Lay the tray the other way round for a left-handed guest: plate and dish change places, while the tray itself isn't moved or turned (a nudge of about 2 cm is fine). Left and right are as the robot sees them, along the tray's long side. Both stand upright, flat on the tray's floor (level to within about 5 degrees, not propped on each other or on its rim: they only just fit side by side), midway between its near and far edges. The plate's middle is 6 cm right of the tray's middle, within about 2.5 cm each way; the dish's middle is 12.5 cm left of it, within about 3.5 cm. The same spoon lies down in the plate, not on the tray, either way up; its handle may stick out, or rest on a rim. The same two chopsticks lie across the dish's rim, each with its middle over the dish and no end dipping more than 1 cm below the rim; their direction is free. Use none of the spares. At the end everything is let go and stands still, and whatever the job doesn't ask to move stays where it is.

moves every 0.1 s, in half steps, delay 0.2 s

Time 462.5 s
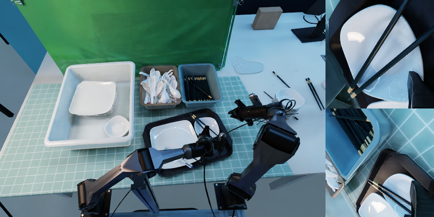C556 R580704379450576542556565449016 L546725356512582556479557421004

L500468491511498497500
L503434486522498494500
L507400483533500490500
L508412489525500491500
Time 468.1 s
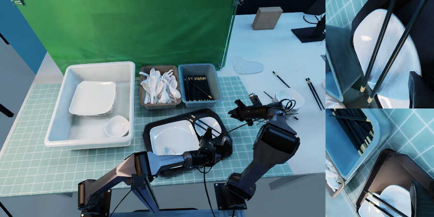C556 R580704379450576542556565449015 L546716351513573567480568429002

L509472500504502493500
L509474500503502495500
L509482500
L507490499
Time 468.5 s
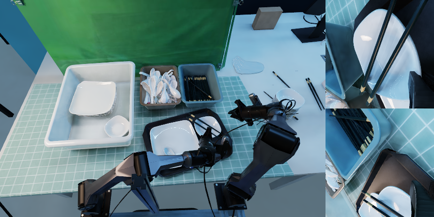C556 R580704379450576542556565449015 L546714352514572568481569430002

L505494498
L503496499
L503498499
hold
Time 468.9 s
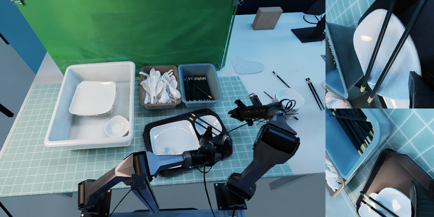C556 R580704379450576542556565449015 L547713352514572568481569430002

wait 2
L488498496
L475498491500502500500
L438498480502506501500
L407500470502508501500
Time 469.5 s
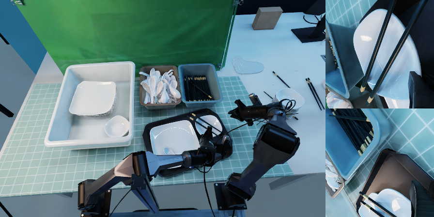C556 R580704379450576542556565449015 L546711351515572568480570431002

R487504491503492499500 L381500463502510501500
R474508481507484499500 L372498460502510501500
R451516464513472498500 L365496459501512498500
R431520451517462498500 L363498455501512498500
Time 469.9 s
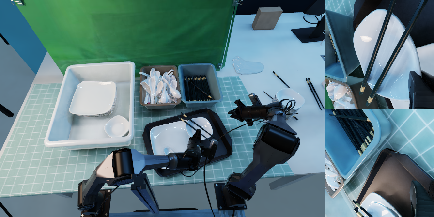C556 R579705379449575542558566451015 L528709346519571568475570434002

R423520445522456496500 L362498457502512501500
R419520445524454497500 L360498456502510501500
R420520445524454497500 L371500462501508503500
R420518445524454497500 L380502465501508503500
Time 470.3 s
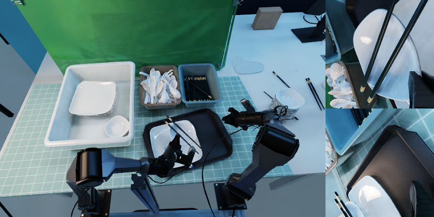C556 R568708370441572537566569471015 L506707338526570567470572437002

R421518444524454497500 L411506475
R420520443524454497500 L437508482501502503500
R427520447522458498500 L465510490
R434518450520462497500 L480510496
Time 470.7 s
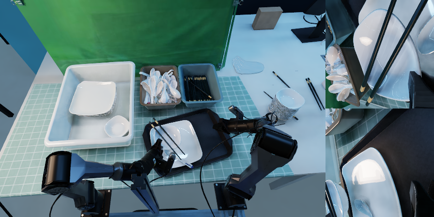C556 R555711361433568530571571498015 L491705333529569566467572439002

R453512465515474497500 L485512499
R466510475511482497500 L487512500
R481506485505490498500 L487512500
R490502490503494499500 L487512500
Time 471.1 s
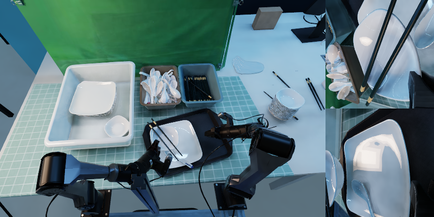C556 R546714355429566524570570516015 L490705333530568566467573440002

R495502493 L488510501
R495502493 L493506501
R495502493 L495504502
R495502493 L496502503
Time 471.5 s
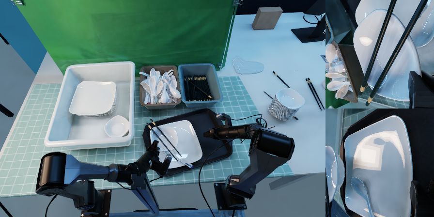C556 R546714355429566523570569519015 L489706333529569566467572439002

R497500494 L496502503
R497500496 L497502501
L497502501
hold
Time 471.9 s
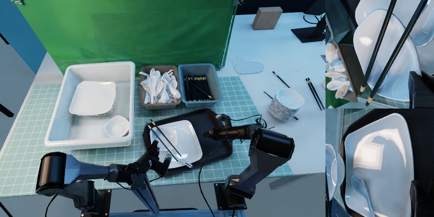C556 R545714354428566523570569519015 L488706333529569567467572439002

hold
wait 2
R488514501
R478528502501500503500
R470538504
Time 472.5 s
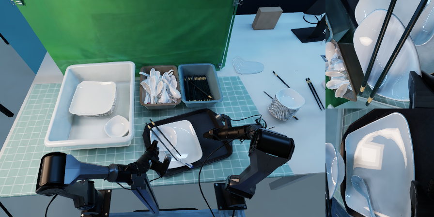C556 R545714354428566523570569519015 L488706333528569567467572439002

R472540505
R477532505
R480526507
R483522507
